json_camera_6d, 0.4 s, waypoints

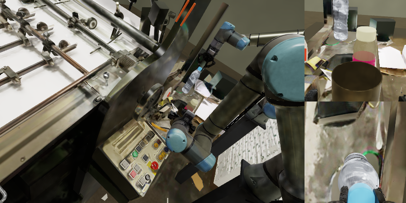R 352 -245 1153, -39 70 60, -82 -56 12, 30. L 164 88 847, 26 -18 95, 82 56 -12, 87. Camera 479, 39 -70 -60
{"right": {"position": [0.352, -0.245, 1.153], "rotation": [-0.416, 0.445, -0.793, -0.822, -0.558, 0.117], "gripper": 0.030}, "left": {"position": [0.164, 0.088, 0.847], "rotation": [0.511, -0.808, -0.292, 0.818, 0.562, -0.124], "gripper": 0.087}}

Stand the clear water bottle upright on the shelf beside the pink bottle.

{"right": {"position": [0.379, -0.214, 1.065], "rotation": [-0.416, 0.447, -0.792, -0.819, -0.563, 0.112], "gripper": 0.000}, "left": {"position": [0.164, 0.088, 0.848], "rotation": [0.510, -0.809, -0.292, 0.819, 0.560, -0.125], "gripper": 0.088}}
